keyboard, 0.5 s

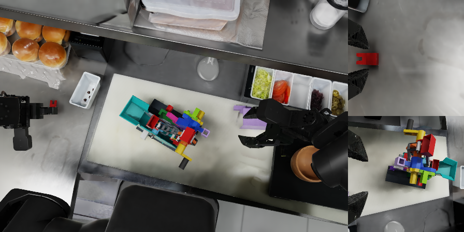R 205 829 170, -49 85 17, 31 -1 95, 55. L -490 1067 283, 1 97 26, -100 1 0, 37. Camera 1110, 0 97 24, 100 0 0

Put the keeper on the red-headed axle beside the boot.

L> a1 f13 w3
